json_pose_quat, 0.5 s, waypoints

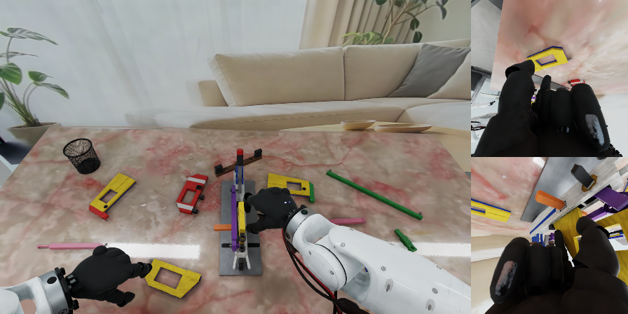R 418 -54 123, -5 71 -70, -100 -8 -2, 32, tips -4 -133 192, 7 -169 187, -26 -133 97, -14 -131 88, 7 -125 77. L 273 201 88, -10 -34 -93, 95 -32 2, 33, tips -47 129 193, -37 157 187, -41 124 94, -31 126 85, -12 122 85. Camera 96 -12 689, 68 -1 -73, 0 -100 1
{"right": {"position": [0.418, -0.054, 0.123], "rotation": [0.268, -0.681, 0.621, 0.280], "gripper": 0.032, "thumb": [-0.004, -0.133, 0.192], "index": [0.007, -0.169, 0.187], "middle": [-0.026, -0.133, 0.097], "ring": [-0.014, -0.131, 0.088], "little": [0.007, -0.125, 0.077]}, "left": {"position": [0.273, 0.201, 0.088], "rotation": [0.113, 0.801, 0.570, -0.141], "gripper": 0.033, "thumb": [-0.047, 0.129, 0.193], "index": [-0.037, 0.157, 0.187], "middle": [-0.041, 0.124, 0.094], "ring": [-0.031, 0.126, 0.085], "little": [-0.012, 0.122, 0.085]}}

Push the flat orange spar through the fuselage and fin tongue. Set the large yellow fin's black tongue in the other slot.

{"right": {"position": [0.421, -0.074, 0.118], "rotation": [0.260, -0.678, 0.635, 0.264], "thumb": [-0.004, -0.132, 0.192], "index": [0.007, -0.170, 0.187]}, "left": {"position": [0.274, 0.201, 0.088], "rotation": [0.113, 0.801, 0.570, -0.142], "gripper": 0.036, "thumb": [-0.046, 0.129, 0.193], "index": [-0.036, 0.156, 0.186]}}
